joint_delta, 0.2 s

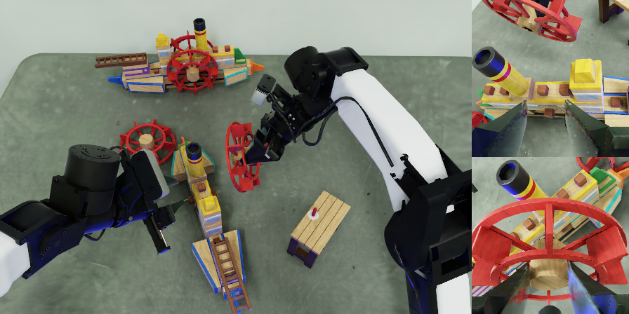R joints 21 129 127 -77 -43 -43, 404 -30 160, -14 68 -72, 89 -24 -39, 31. L joints -27 73 50 -16 14 38, 319 91 167, 54 -56 -63, -84 -44 -33, 32. Camera 5 -8 708, 58 0 -81, 1 -100 0

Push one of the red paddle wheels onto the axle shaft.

R488516492488468356469 L589551475535664545501
